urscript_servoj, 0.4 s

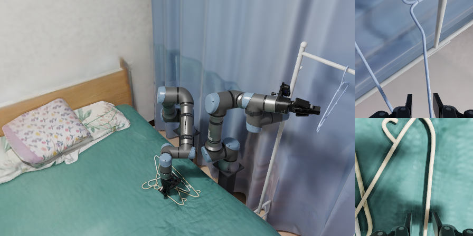R joints -37 -126 -90 -54 90 -54, 512 199 21, 0 0 -100, 96 28 0, 30. L joints -17 -92 -70 -8 131 -50, 128 806 859, -41 90 13, 55 13 82, 30. Camera 1254 1326 1598, -48 -65 -58, -81 59 0
servoj([-0.6523, -2.2063, -1.5680, -0.9431, 1.5708, -0.9488]) # right
rq_move(167) # right
servoj([-0.2959, -1.6066, -1.2248, -0.1373, 2.2899, -0.8741]) # left
rq_move(167) # left

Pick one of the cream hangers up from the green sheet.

servoj([-0.6532, -2.2172, -1.5754, -0.9251, 1.5708, -0.9490]) # right
rq_move(255) # right
rq_move(168) # left
